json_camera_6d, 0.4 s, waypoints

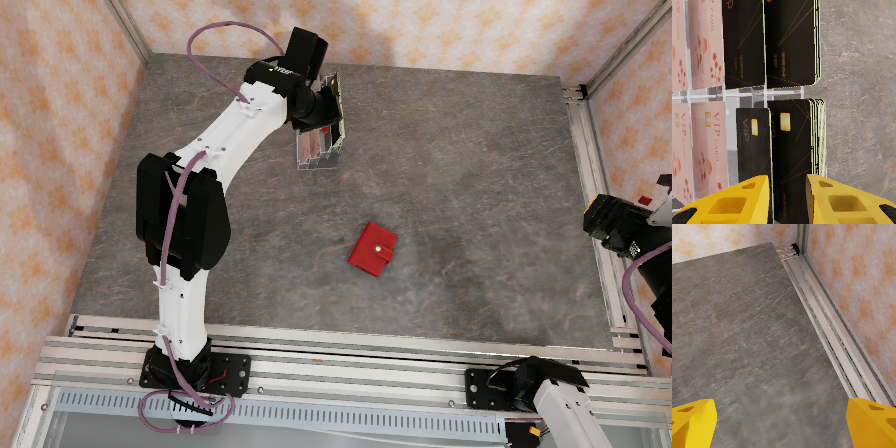R 430 -15 550, 30 -48 82, 93 36 -13, 66. L -17 -224 784, 34 -8 94, 92 -21 -34, 19. Camera 780, 1 -37 -93
{"right": {"position": [0.430, -0.015, 0.550], "rotation": [0.231, -0.801, -0.552, 0.926, 0.355, -0.129], "gripper": 0.066}, "left": {"position": [-0.017, -0.224, 0.784], "rotation": [-0.221, -0.975, 0.000, 0.916, -0.207, -0.344], "gripper": 0.019}}

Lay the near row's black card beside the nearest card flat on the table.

{"right": {"position": [0.430, -0.015, 0.550], "rotation": [0.230, -0.801, -0.552, 0.926, 0.355, -0.129], "gripper": 0.066}, "left": {"position": [-0.023, -0.211, 0.818], "rotation": [-0.191, -0.980, 0.057, 0.930, -0.199, -0.308], "gripper": 0.019}}
